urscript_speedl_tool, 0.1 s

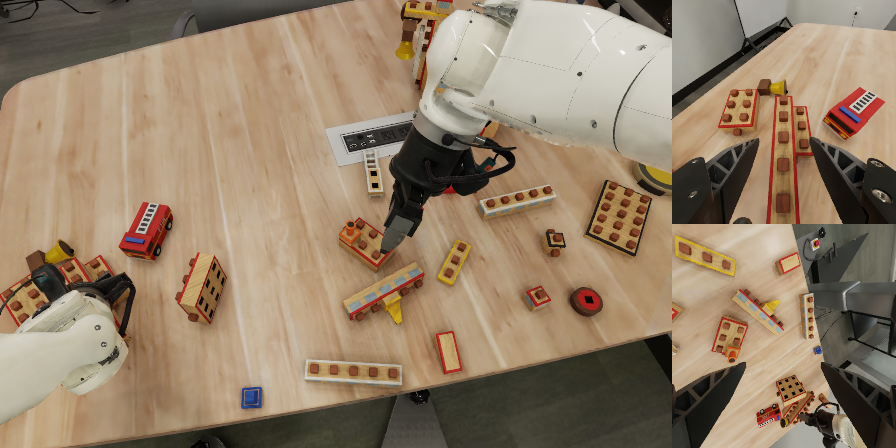R 74 519 313, -31 91 -29, -22 -36 -90, 88. L -418 661 256, -47 71 52, 75 0 67, 61. Camera 744, 0 86 51, 100 0 0

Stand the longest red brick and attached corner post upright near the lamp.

speedl(in_tool([0.000, 0.000, 0.000, 0.00, 0.00, 0.00]), a=5) # right
rq_move(5) # right
speedl(in_tool([0.003, 0.001, 0.091, 0.00, 0.00, 0.00]), a=5) # left
rq_move(82) # left
